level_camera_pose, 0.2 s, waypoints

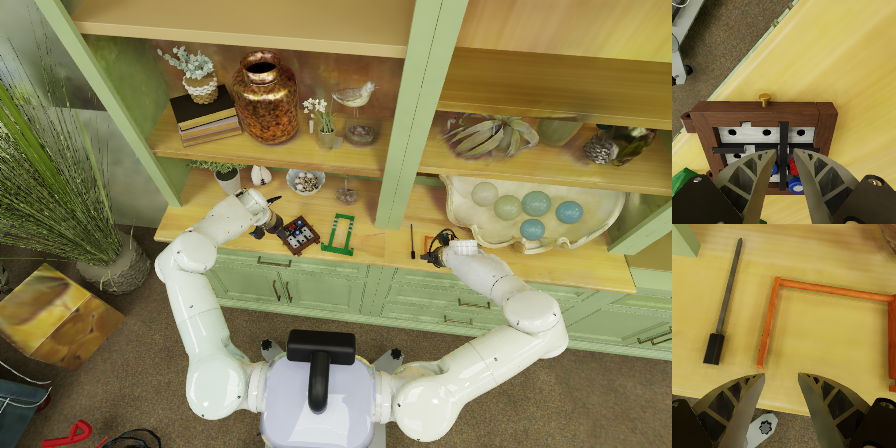R 375 1169 606, -2 88 47, 100 0 4, 24. L -191 1163 705, 26 94 22, -63 -1 78, 13. Camera 1222, 1 84 54, 100 -1 0
R594792402498588547600500504024 L452791426526594522437499578013

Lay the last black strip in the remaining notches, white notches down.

R603792399500588548600500500024
